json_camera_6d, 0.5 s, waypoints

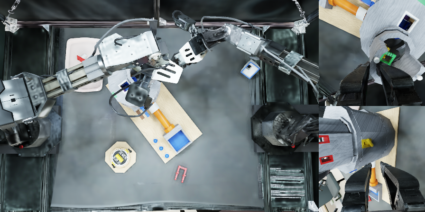R 40 -130 701, -68 29 68, 56 -39 73, 15. L -14 -96 628, -2 12 99, -93 -37 3, 10. Camera 846, 2 -10 -99
{"right": {"position": [0.040, -0.130, 0.701], "rotation": [-0.472, -0.876, -0.101, 0.563, -0.388, 0.729], "gripper": 0.015}, "left": {"position": [-0.014, -0.096, 0.628], "rotation": [-0.373, 0.920, -0.119, -0.928, -0.373, 0.029], "gripper": 0.010}}

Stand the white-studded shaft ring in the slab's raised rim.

{"right": {"position": [0.040, -0.130, 0.701], "rotation": [-0.471, -0.876, -0.102, 0.563, -0.388, 0.730], "gripper": 0.016}, "left": {"position": [-0.016, -0.095, 0.632], "rotation": [-0.372, 0.920, -0.123, -0.928, -0.373, 0.022], "gripper": 0.000}}
